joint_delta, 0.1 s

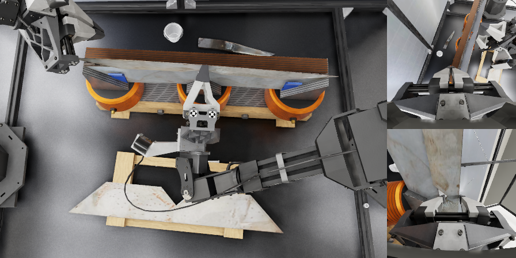R joints 7 39 4 -94 110 41, 132 -35 227, 96 -7 27, -27 -3 96, 43. L joints 38 -22 29 -16 45 31, 197 149 264, 23 -62 -75, -96 -27 -8, 0. Camera -129 -23 805, 26 1 -97, -1 -100 -1

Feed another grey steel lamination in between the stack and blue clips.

R501518509512493506487
